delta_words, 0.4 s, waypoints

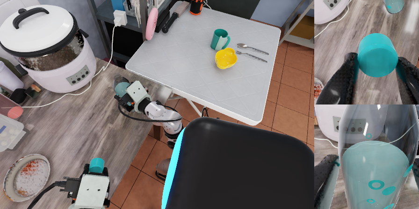R -119 496 332, -71 18 68, 68 -6 73, 67. L -154 432 48, -15 51 84, 92 39 -7, 34. Camera 697, 0 88 48, 100 0 0

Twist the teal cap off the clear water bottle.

R right 85 up 12 away 92 tipnear 2 cw 29 tipleft 3 close 41 L right 15 down 14 away 68 tipaway 21 cw 10 tipleft 7 close 34
